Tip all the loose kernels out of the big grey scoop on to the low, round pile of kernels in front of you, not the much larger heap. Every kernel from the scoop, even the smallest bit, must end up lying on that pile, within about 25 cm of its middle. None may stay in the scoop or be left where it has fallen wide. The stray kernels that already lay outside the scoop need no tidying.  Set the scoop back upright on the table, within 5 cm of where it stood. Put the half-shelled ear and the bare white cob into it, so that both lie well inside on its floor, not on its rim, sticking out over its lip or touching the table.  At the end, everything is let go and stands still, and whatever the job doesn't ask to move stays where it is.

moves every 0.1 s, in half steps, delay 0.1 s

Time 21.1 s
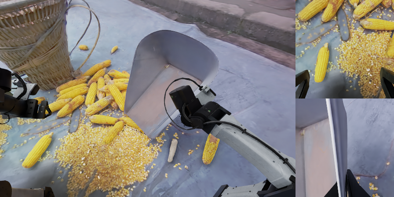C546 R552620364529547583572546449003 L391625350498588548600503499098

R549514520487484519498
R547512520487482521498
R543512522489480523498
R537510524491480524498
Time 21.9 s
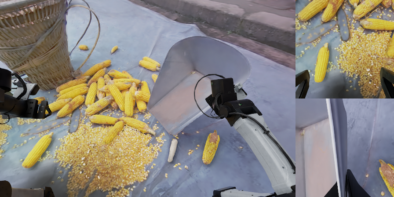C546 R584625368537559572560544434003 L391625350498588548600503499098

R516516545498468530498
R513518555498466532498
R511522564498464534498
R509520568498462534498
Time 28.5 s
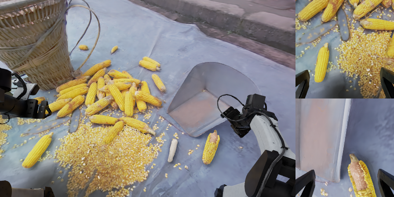C546 R605659362504585553563539433087 L391625350498588548600503499098

R501472448494498460500
R497476444492498458500
R501476448494500460500
R504476452494500460500
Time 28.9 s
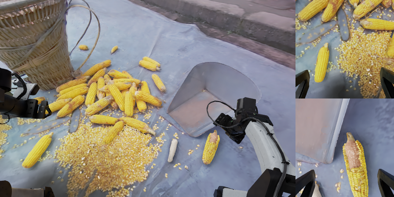C546 R595660353504589546575528440087 L391625350498588548600503499098

R506478452494500460500
R508478456496502462500
R525474475504508466500
R531474482506510468500
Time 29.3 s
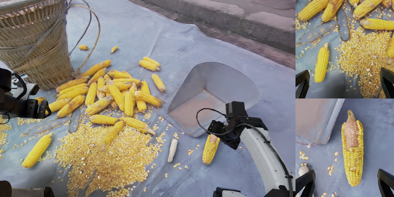C546 R586660344505592539584517448087 L391625350498588548600503499098

R529476485506512470500
R527476485504512470500
R531474488509514472500
R536474494511516473500
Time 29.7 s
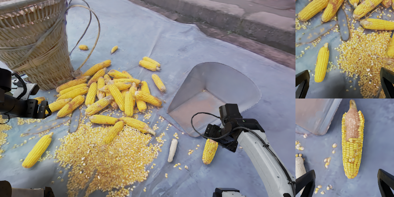C546 R582661340507593535588510454087 L391625350498588548600503499098

R536472496513518475500
R536474498513518475500
R536474498513518475500
R536474500513518475500
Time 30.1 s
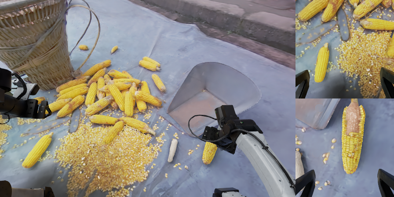C546 R580661338509594533590507456087 L391625350498588548600503499098

R538474504513518477500
R542474508515520479500
R545472512517520479500
R545472512517520479500
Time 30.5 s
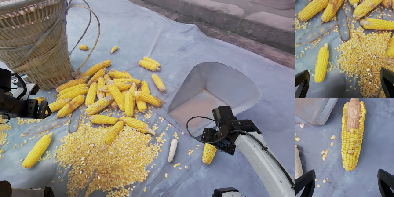C546 R579661336510594532590505457087 L391625350498588548600503499098

R545472512517520481500
R545472512517520481500
R543476512513518481500
R537482512511516483500
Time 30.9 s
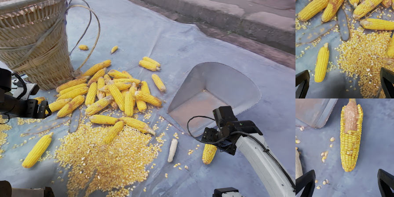C546 R580660336513593534589504455087 L391625350498588548600503499098

R531486510507512486500
R522488507505508490500
R516490503504504492500
R508492504
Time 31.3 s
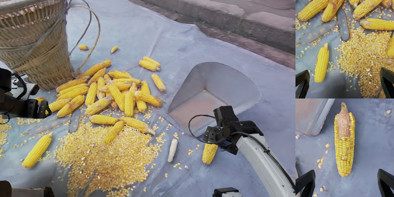C546 R583659337520591536587501451087 L391625350498588548600503499098

R502494504
R500494504
R498496502
R498496502
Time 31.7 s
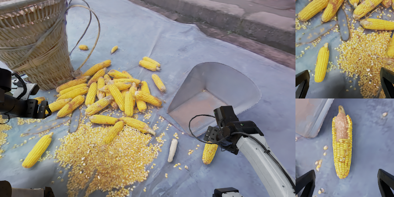C546 R584658337522591536587499450087 L391625350498588548600503499098

R496496502
R498496502
R498498502
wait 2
R500526508
R503554516
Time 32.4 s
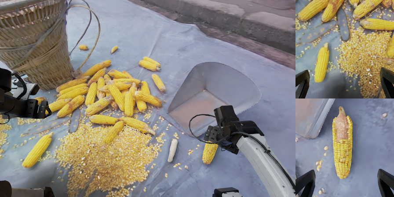C546 R584657338522590538587500450087 L391625350498588548600503499098

R506588510494500500500
R508612498484498501500
R506606494482498501500
R506604492482496501500
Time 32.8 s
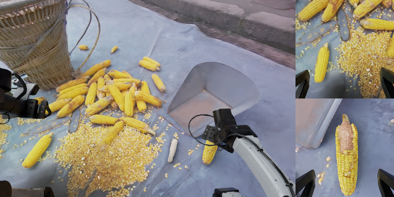C546 R586666344523588543586503449087 L391625350498588548600503499098

R504600492486496503500
R503598486484496503500
R499582480484496503500
R497572480484496503500
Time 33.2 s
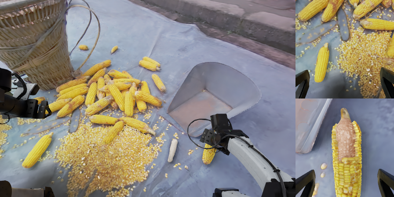C546 R587677346523588542586503448087 L391625350498588548600503499098

R497564480486496503500
R499562478486496503500
R499558476486496503500
R497554478486496503500
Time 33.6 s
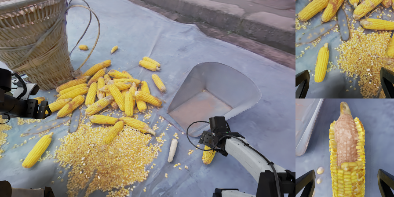C546 R588683347523588542586502449087 L391625350498588548600503499098

R497552476486496503500
R497552476486496503500
R497552474486496503500
R497548474486496503500
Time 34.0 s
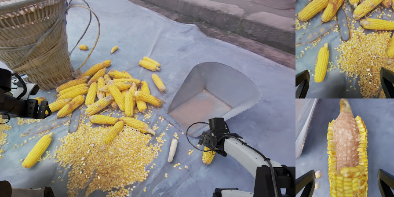C546 R588686348523588542586502449087 L391625350498588548600503499098

R495542472486498503500
R495536474486498503500
R495534474488498503500
R495532474488498503500
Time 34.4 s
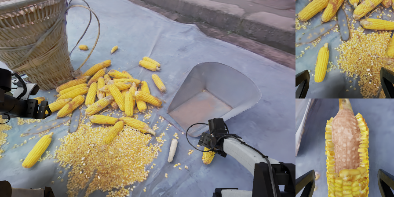C546 R589688348523588541586502449087 L391625350498588548600503499098

R495532474488498503500
R495532472488498503500
R495526478490498502500
R495514488494498502500
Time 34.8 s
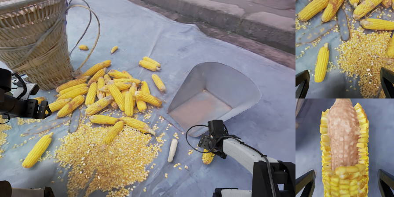C546 R588690346522590538586500449087 L391625350498588548600503499098

R496506494
R498504496
R500504496
R500502498
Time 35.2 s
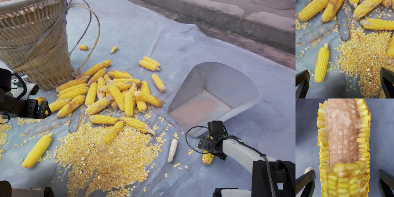C546 R588692345521590537586500450087 L391625350498588548600503499098

hold
hold
R500500500500500500493
R500500500500500500493
R500500500500500500486
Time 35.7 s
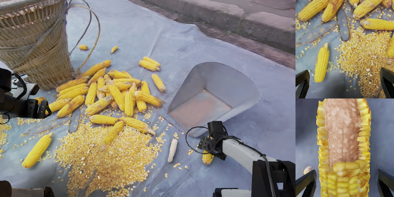C546 R588692345521591537587500450083 L391625350498588548600503499098

R500500500500500500486
R500500500500500500486
R500500500500500500486
R500500500500500500486
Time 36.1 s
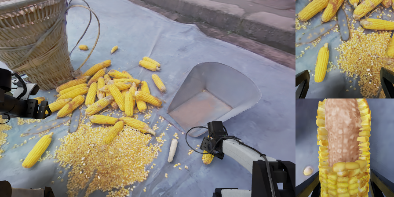C546 R588692345521591537587501450061 L391625350498588548600503499098

R502500500500500498486
R504500500500500498486
R504500500500500498493
R502500500500500498493
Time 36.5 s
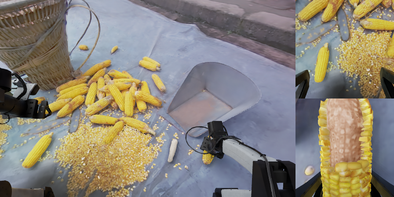C546 R587692345520591537587501450058 L391625350498588548600503499098

R499462488500500498493
R495426478
R493390478
R492362506518502499490
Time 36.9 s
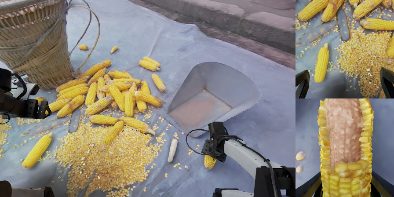C546 R587689337520594527587496451058 L391625350498588548600503499098

R489344525528502499490
R489346519526504499490
R493390518524504499490
R497428526524504499490
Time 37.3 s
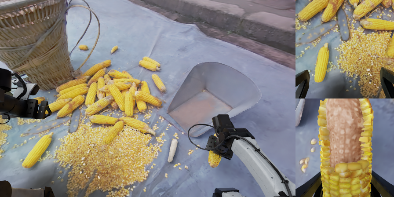C546 R586671335520594529587497452058 L391625350498588548600503499098

R499454522518504497490
R499460520516504497490
R501460520516504497490
R501460520516504499490
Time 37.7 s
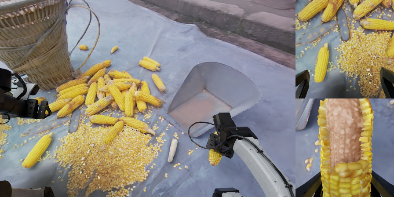C546 R585669335520593531587497451058 L391625350498588548600503499098

R501466518514504499490
R500478510510502500490
R500490504
hold
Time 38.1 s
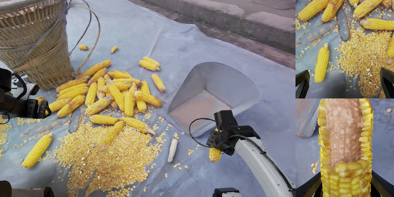C546 R585665337521591536586500450058 L391625350498588548600503499098

hold
hold
R501492530500502500490
R503484560500504500490
R503488562
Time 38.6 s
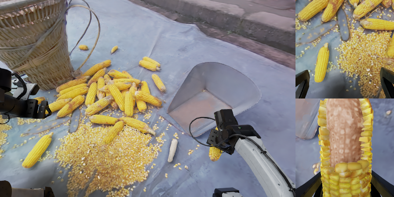C546 R585663340521591537586500449058 L391625350498588548600503499098

R507494568498506500490
R512496572498508500490
R514496581500510500490
R520502583498510500490
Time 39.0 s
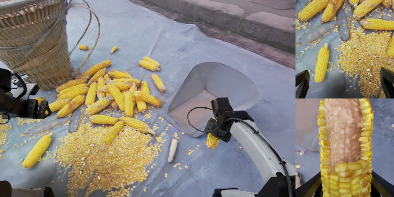C546 R585660352521591537586501448058 L391625350498588548600503499098

R526506583498512500490
R526508583498512500490
R530514581498512500490
R532518580498512500490
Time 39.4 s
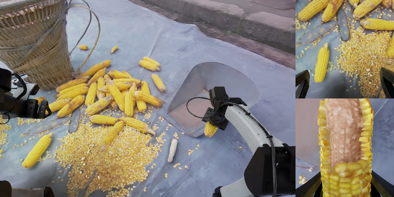C546 R587660366523591536583501445058 L391625350498588548600503499098

R534522580498512500490
R536526578498512500490
R540530578500512500490
R542532576500512498490
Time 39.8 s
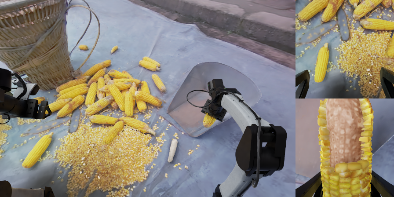C546 R591662380524591534581501441058 L391625350498588548600503499098

R544536574498512498490
R544538574498514500490
R546540572496514500490
R545548568496512500490
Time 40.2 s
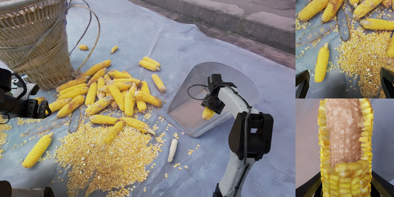C546 R595665394527590534578501437058 L391625350498588548600503499098

R545556562496512500490
R545562556494510500490
R544572546494510500490
R544578534494508500490
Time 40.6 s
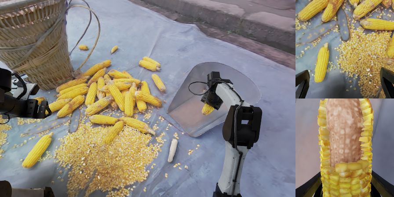C546 R600672405528590533575501434058 L391625350498588548600503499098

R539576526496506500490
R535564520
R531554514
R527546511
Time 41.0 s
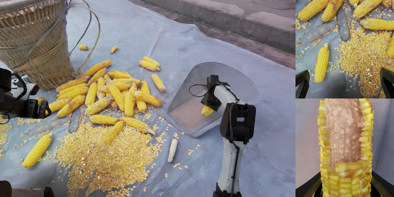C546 R604682410529591531573501432058 L391625350498588548600503499098

R526542507
R524542505
R522540503
R522542501
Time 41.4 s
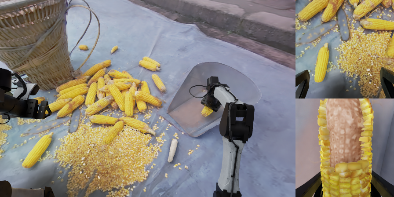C546 R605685412529590532572501431058 L391625350498588548600503499098

R520540501
R522538501
R520536499
R520532497
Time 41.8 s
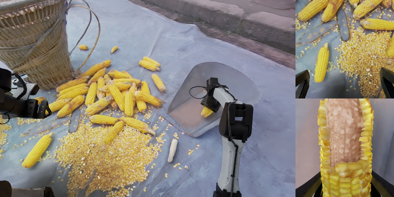C546 R606688413529590532572501431058 L391625350498588548600503499098

R518528495
R516526495
R516526495
R516526495
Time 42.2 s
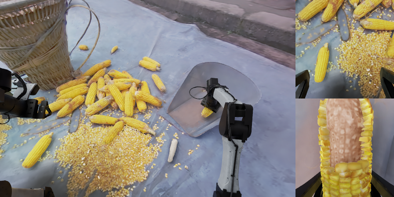C546 R606688413529590532572501431058 L391625350498588548600503499098

R514524493
R506518494
R500508498
R494504498
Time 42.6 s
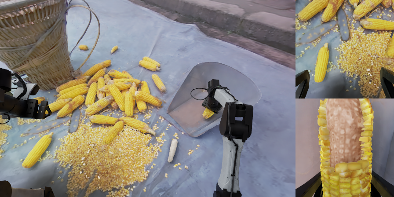C546 R609691413530590530572500431058 L391625350498588548600503499098

R494504498
R496504498
R496504498
R496504498
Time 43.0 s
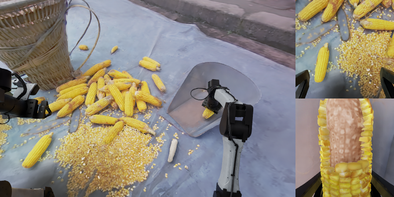C546 R609691413529591531572500431058 L391625350498588548600503499098

R498504498
R498504498
R498504496
R498504496
R498504496
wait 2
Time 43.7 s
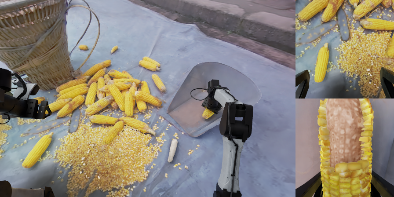C546 R609691412529591530573500431058 L391625350498588548600503499098

hold
hold
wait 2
R500496502500502500536
R500496502500502500536
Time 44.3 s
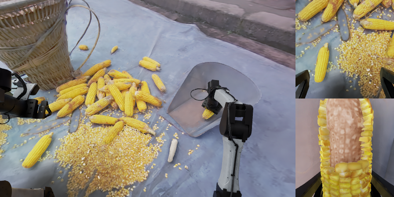C546 R609692412529591530573500431065 L391625350498588548600503499098

R500496502500500500520
R502496502
R502496502
R500496502
R496472498
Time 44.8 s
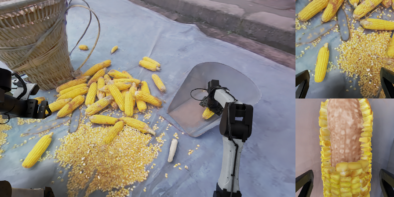C546 R609691412529591530573500431092 L391625350498588548600503499098

R494448492
R492408492
R488372495506502498500
R469358482514498497500
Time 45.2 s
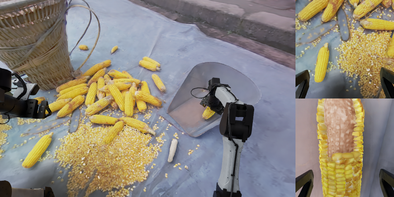C546 R608686409528593524572496431092 L391625350498588548600503499098

R448358467518494497500
R433400445512490497500
R430456431504490498500
R434500427500490498500
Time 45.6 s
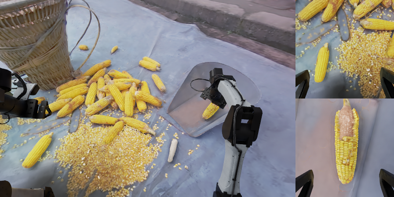C546 R600666405528590533575501434092 L391625350498588548600503499098

R457512446498494498500
R457504446500494498500
R453496442504494496500
R442494431504490496500
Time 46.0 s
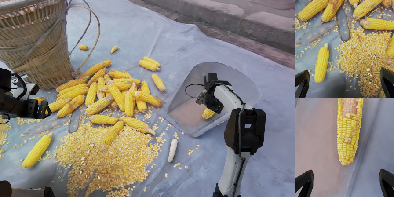C546 R592668396526590533578500438092 L391625350498588548600503499098

R455492450504494498500
R459496448504494498500
R457502442502494498500
R444504429500492496500
